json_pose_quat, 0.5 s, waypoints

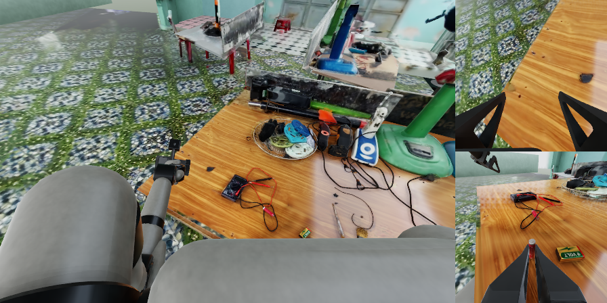R 276 -189 41, 82 50 -27, 52 -85 0, 9. L 587 287 121, 74 15 -66, 1 -98 -21, 89. Base. Camera 64 58 739, 70 -1 -72, -1 -100 0
{"right": {"position": [0.276, -0.189, 0.041], "rotation": [0.166, -0.766, -0.215, -0.582], "gripper": 0.009}, "left": {"position": [0.587, 0.287, 0.121], "rotation": [0.099, -0.910, 0.040, -0.401], "gripper": 0.089}, "base": [0.000, 0.000, 0.000]}

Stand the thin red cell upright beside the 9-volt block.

{"right": {"position": [0.277, -0.193, 0.033], "rotation": [0.163, -0.763, -0.216, -0.587], "gripper": 0.004}, "left": {"rotation": [0.098, -0.910, 0.040, -0.402]}}
